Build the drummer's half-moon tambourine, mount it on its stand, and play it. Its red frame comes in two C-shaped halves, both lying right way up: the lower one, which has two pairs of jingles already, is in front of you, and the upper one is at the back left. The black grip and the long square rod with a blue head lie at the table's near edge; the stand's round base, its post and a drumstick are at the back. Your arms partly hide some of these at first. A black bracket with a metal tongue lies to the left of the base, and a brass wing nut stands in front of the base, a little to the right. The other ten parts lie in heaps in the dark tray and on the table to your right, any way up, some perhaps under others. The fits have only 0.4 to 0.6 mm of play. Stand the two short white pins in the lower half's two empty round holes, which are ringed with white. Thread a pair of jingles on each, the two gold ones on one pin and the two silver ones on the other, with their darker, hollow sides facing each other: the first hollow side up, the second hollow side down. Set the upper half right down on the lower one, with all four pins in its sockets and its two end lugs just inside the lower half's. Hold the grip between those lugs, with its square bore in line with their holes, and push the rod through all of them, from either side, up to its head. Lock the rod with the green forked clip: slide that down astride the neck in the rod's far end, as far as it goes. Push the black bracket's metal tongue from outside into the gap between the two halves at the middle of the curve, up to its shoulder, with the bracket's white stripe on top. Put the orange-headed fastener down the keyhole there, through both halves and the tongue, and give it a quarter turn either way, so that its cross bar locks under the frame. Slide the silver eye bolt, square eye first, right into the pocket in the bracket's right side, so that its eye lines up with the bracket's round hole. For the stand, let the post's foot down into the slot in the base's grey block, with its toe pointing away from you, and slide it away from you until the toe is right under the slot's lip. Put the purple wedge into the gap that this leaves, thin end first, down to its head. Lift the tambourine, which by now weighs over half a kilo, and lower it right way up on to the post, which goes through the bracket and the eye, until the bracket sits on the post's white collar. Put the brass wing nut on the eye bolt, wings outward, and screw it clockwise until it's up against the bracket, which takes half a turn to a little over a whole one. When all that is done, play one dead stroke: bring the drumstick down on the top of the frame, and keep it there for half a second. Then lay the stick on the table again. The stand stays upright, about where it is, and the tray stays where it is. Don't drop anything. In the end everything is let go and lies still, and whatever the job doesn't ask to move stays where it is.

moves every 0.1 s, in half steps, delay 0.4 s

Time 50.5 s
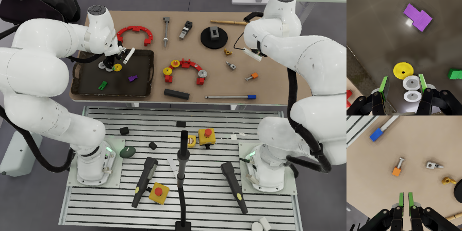C566 R594734428505600507419500558013e596632309 L424762437499600500465500406060e403632339

L500514502
L500516502
L500516502
L500510502
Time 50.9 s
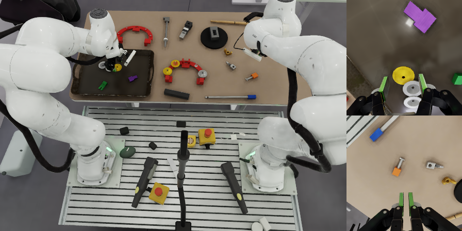C566 R594734428505600507419500558013e596632309 L424765437499600500465500406060e404632342

hold
L500502500500498498460
L500502500500498498460
L502502500500500498460
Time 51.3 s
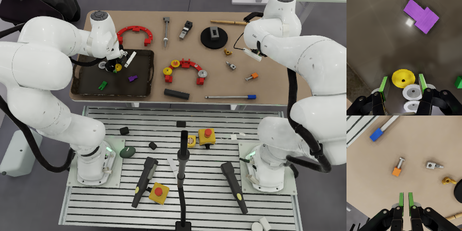C566 R594734428505600507419500558013e596632309 L424768437499600500465500406060e404632344

L502500500500500500460
L502502500500500500460
L502502500500500500460
L500502500500500500460
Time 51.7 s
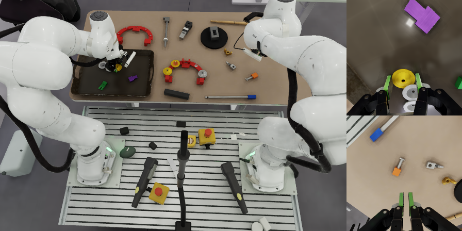C566 R594734428505600507419500558013e596632309 L424768437499600501466500406046e404632344

hold
L500488500
L500476500
L514452501
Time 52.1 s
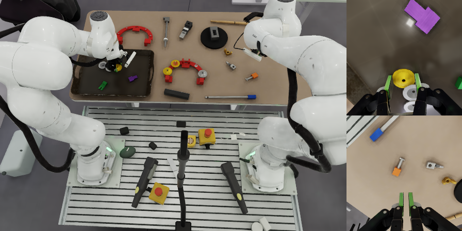C566 R594734428505600507419500558013e596632309 L424768437499600501466500406045e404632344

L529438498500504500490
L564442499500510500490
L586452500498512500490
L602462503498510500490
L599464507498510500490
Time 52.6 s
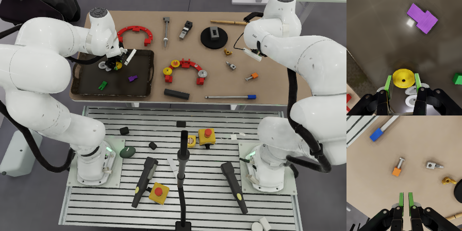C566 R594734428505600507419500558013e596632309 L426762437499600501465501406045e404632341

L599470505500510500490
L601472505500510500490
L601474505500510502490
L599478507498508502490
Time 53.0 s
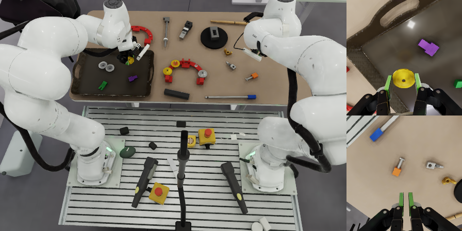C566 R594734428505600507419500558013e596632309 L445753438500600501457501410045e406632339

L601482507498510500490
L601484507500512500490
L601490507500512500490
L601494507500512502490
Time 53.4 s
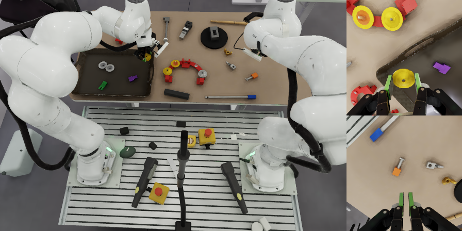C566 R594734428505600507419500558013e596632309 L467748439500600501450501414045e411633345

L580500507500510502490
L560502507500508502490
L523496505
L503494503
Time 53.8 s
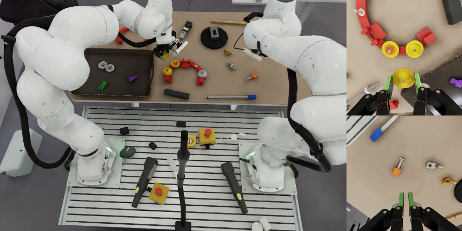C566 R594734428505600507419500558013e596632309 L490746439502600500442501419045e417636353

L493492503
L494494501
L496494501
L496494501
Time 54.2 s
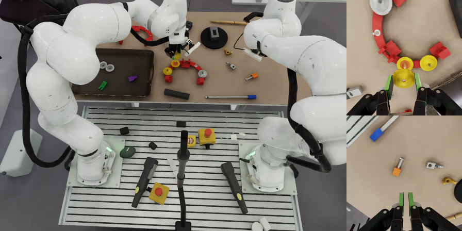C566 R594734428505600507419500558013e596632309 L501747440501600499438500421045e423639359

L496494501
hold
hold
hold
hold
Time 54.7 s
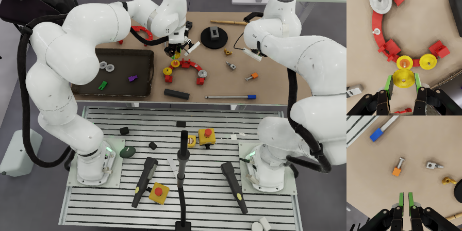C566 R594734428505600507419500558013e596632309 L500747440501600499438500421045e422639359

L500508500
L500518500
L502538500
L502548502
L502538502
L502526502
